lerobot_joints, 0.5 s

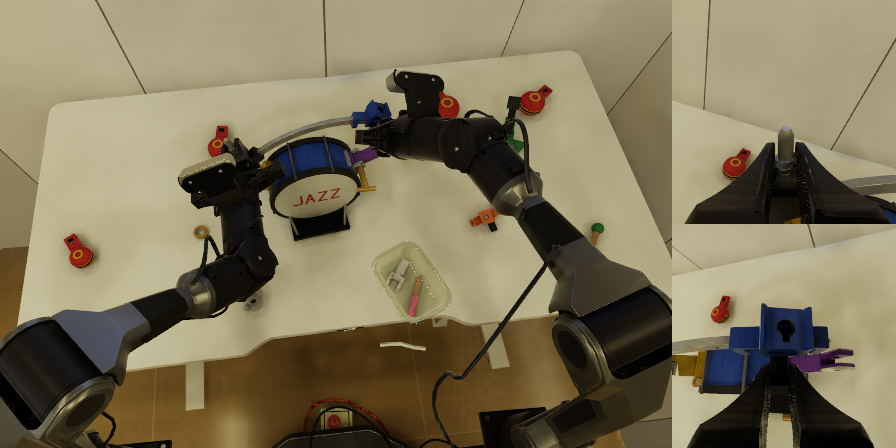R joints 19 100 -84 20 36 2, 445 -109 225, 57 42 -71, 18 -90 -39, 12. L joints -47 103 -59 -70 -57 29, 436 115 227, 98 12 -16, 16 -95 28, 14. Camera -7 -15 868, 43 -3 -90, -7 -100 -1
{"right_j1.pos": 18.6, "right_j2.pos": 100.4, "right_j3.pos": -83.6, "right_j4.pos": 20.4, "right_j5.pos": 36.5, "right_j6.pos": 1.6, "right_grip.pos": 12, "left_j1.pos": -46.5, "left_j2.pos": 102.5, "left_j3.pos": -59.0, "left_j4.pos": -70.0, "left_j5.pos": -57.2, "left_j6.pos": 29.2, "left_grip.pos": 14}

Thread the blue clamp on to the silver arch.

{"right_j1.pos": 19.4, "right_j2.pos": 101.0, "right_j3.pos": -84.9, "right_j4.pos": 20.0, "right_j5.pos": 37.3, "right_j6.pos": 1.4, "right_grip.pos": 28, "left_j1.pos": -46.5, "left_j2.pos": 102.5, "left_j3.pos": -59.0, "left_j4.pos": -70.0, "left_j5.pos": -57.2, "left_j6.pos": 29.2, "left_grip.pos": 0}
